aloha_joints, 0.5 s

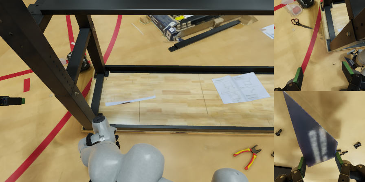R joints 83 56 -25 -103 53 127 -1, 228 176 60, -39 -8 -92, 40 -91 -9, 68. L joints 10 -52 24 -152 5 128 29, 351 500 588, 48 -2 -88, -2 -100 1, 88. Camera 76 -5 1118, 53 2 -85, 2 -100 -1
[0.175, -0.906, 0.414, -2.648, 0.086, 2.236, 0.510, 1.00, 1.453, 0.985, -0.441, -1.806, 0.920, 2.217, -0.018, 0.77]

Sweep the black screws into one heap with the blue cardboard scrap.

[0.175, -0.906, 0.414, -2.648, 0.086, 2.236, 0.510, 1.00, 1.431, 0.996, -0.355, -1.771, 1.262, 2.424, 0.552, 0.62]
